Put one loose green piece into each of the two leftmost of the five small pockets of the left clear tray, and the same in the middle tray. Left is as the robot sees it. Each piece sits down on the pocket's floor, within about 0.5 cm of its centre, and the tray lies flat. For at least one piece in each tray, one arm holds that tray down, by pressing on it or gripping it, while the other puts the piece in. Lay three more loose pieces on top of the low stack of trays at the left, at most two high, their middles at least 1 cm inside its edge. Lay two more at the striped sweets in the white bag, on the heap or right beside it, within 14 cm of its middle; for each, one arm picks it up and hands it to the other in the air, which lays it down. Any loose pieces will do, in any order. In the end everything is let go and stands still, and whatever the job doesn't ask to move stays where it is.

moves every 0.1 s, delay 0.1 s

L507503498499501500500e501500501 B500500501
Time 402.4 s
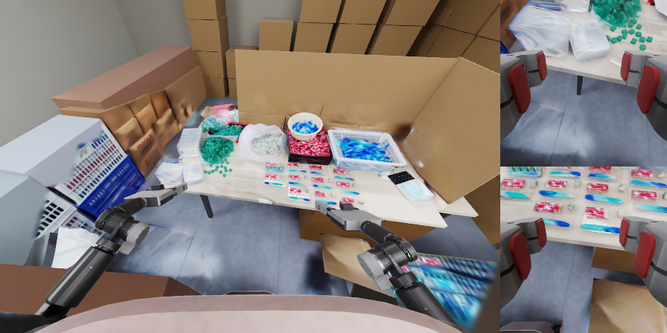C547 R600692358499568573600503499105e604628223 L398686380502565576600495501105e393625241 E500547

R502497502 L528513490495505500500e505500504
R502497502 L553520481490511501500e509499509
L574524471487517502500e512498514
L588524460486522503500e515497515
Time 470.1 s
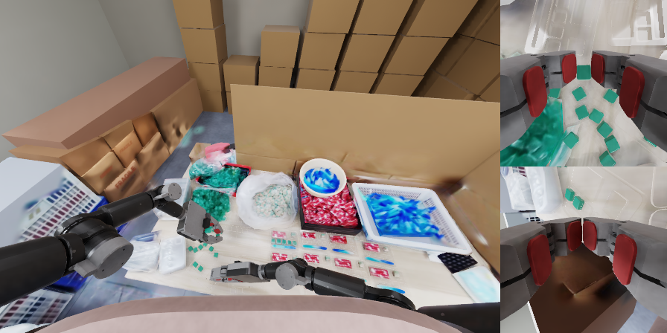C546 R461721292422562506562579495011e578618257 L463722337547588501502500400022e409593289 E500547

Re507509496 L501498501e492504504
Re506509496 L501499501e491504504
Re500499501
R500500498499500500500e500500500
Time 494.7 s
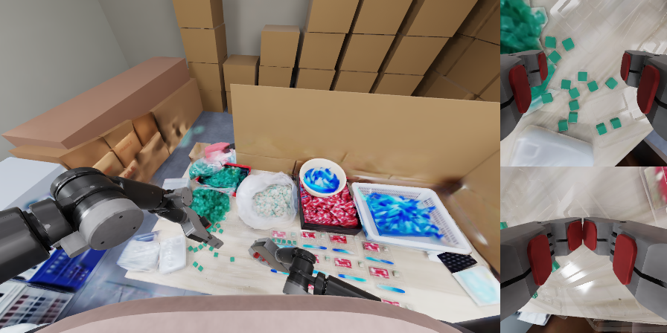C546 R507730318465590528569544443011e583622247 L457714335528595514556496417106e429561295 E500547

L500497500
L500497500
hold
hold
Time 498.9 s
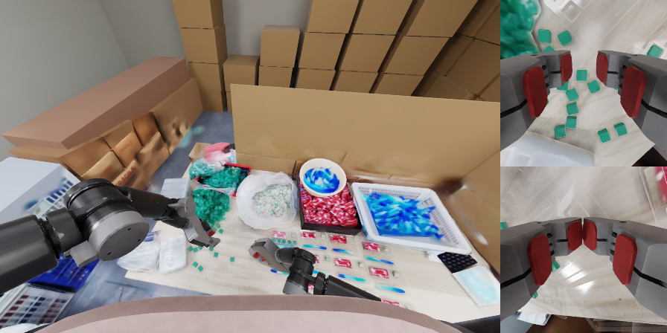C546 R507730318465590528569544443011e583622247 L457722334527595516555498417043e430568294 E500547

hold
hold
hold
L500501500500500500507
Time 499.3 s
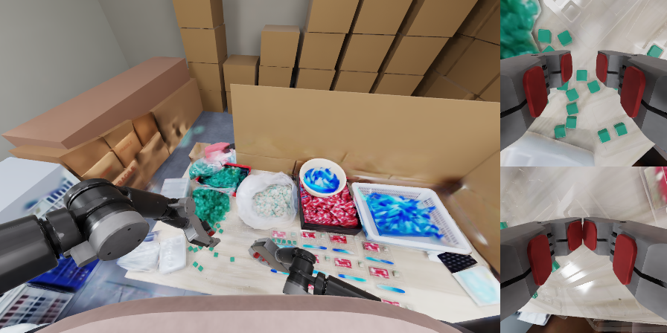C546 R507730318465590528569544443011e583622247 L457722334527595516555498417046e430568294 E500547

hold
hold
hold
L500500500500500500507
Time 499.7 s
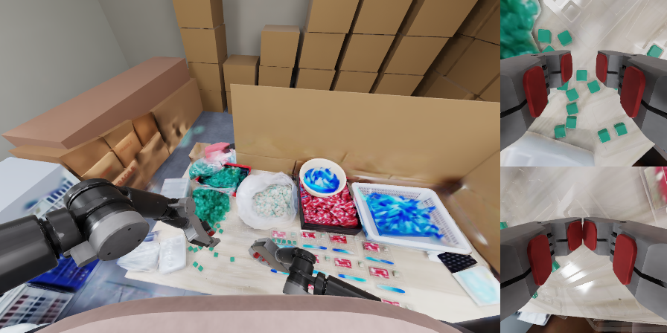C546 R507730318465590528569544443011e583622247 L457722334527595516555498417042e430568294 E500547

hold
hold
hold
L500500500500500500506
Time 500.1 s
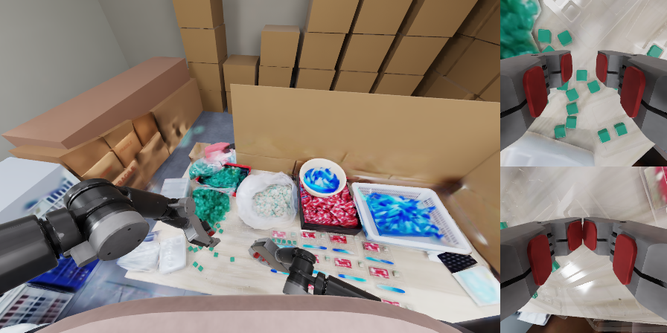C546 R507730318465590528569544443011e583622247 L457722334527595516555498417041e430568294 E500547

hold
hold
hold
L500500500500500500505
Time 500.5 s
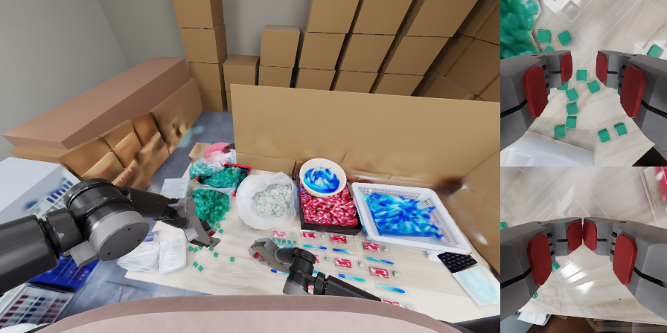C546 R507730318465590528569544443011e583622247 L457722334527595516555498417040e430568294 E500547

hold
hold
hold
L500500500500500500506
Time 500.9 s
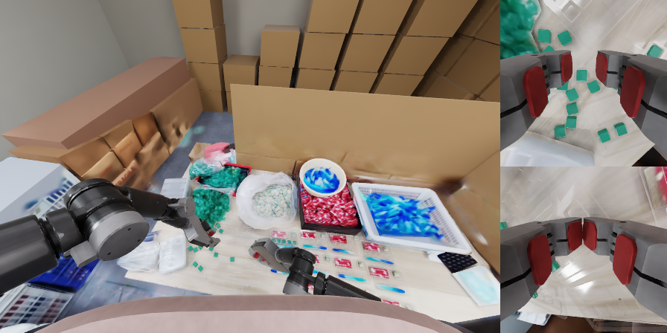C546 R507730318465590528569544443011e583622247 L457722334527595516555498417040e430568294 E500547

hold
hold
hold
L500500501500500500506
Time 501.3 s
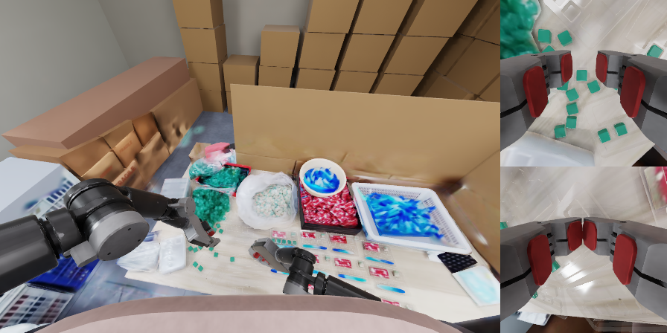C546 R507730318465590528569544443011e583622247 L457722334527595516555498417041e430568294 E500547

hold
hold
hold
L500501500500500500506
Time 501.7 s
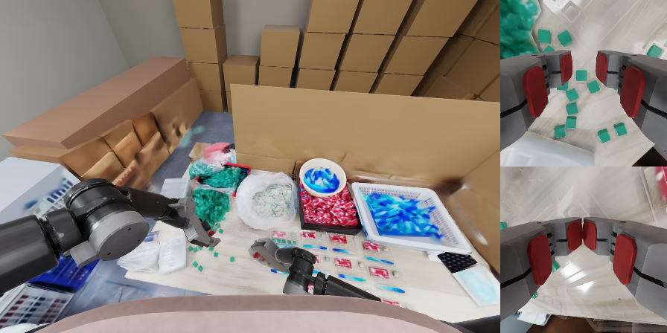C546 R507730318465590528569544443011e583622247 L457722334527595515555498417041e430568294 E500547

hold
hold
hold
L500500500500500500505
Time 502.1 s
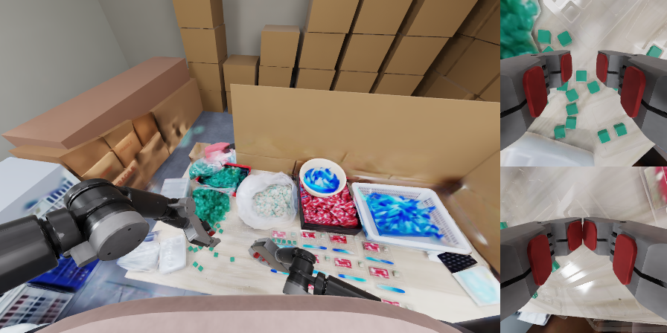C546 R507730318465590528569544443011e583622247 L457722334527595516555498417040e430568294 E500547

L500500500500500500505
hold
hold
hold
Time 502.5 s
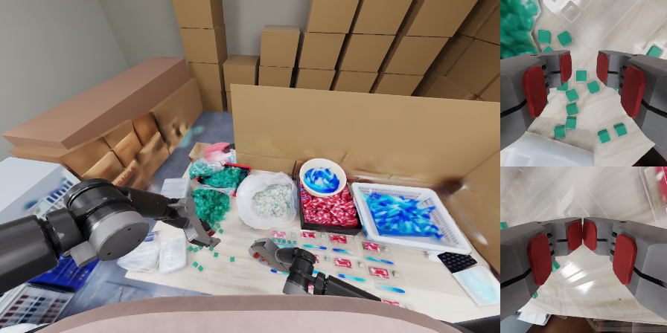C546 R507730318465590528569544443011e583622247 L457722334527595516555498417040e430568294 E500547

L500500500500500500505
hold
hold
hold
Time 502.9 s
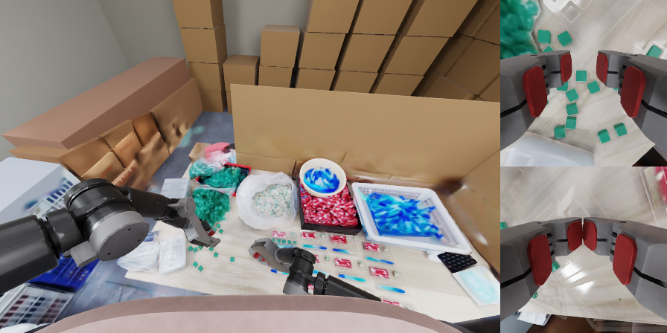C546 R507730318465590528569544443011e583622247 L457722334527595516555498417039e430568294 E500547

L500500500500500500506
hold
hold
hold
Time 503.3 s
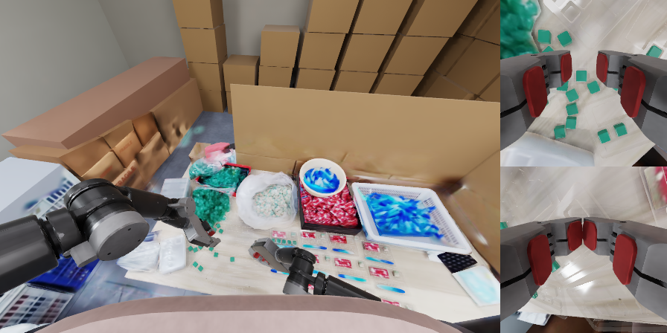C546 R507730318465590528569544443011e583622247 L457722334527595516555498417040e430568294 E500547

L500500500500500500506
hold
hold
hold
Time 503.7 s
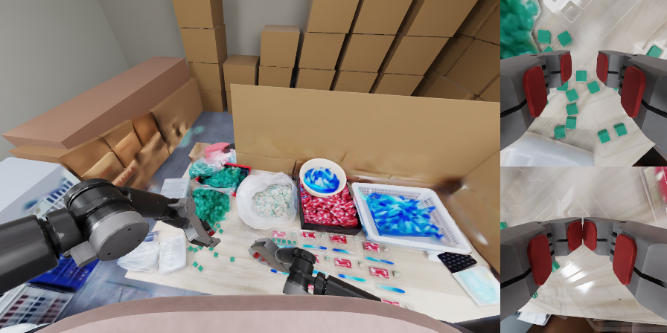C546 R507730318465590528569544443011e583622247 L457722334527595516555498417040e430568294 E500547

L500501500500500500506
hold
hold
hold
